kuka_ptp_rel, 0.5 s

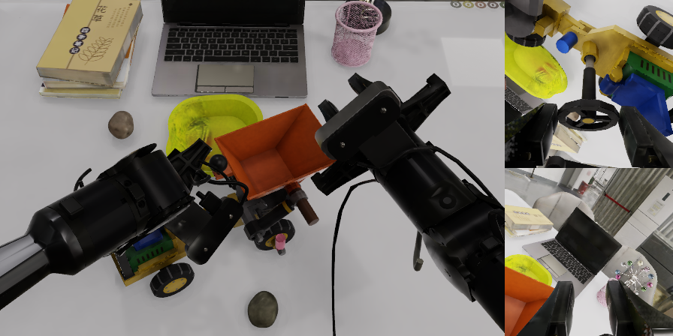R joints 17 72 -51 -18 -12 -13, 387 -146 298, 91 36 -18, 40 -74 54, 26. L joints -46 105 -86 31 63 68, 349 72 156, 49 10 -87, -69 65 -32, 51. Camera 6 -37 726, 56 -1 -83, -1 -100 0

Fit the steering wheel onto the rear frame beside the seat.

R: GRIP(26.4)
L: PTP_REL {A1 -0.25, A2 0.23, A3 0.20, A4 0.52, A5 -0.04, A6 -0.79}
L: GRIP(10.9)
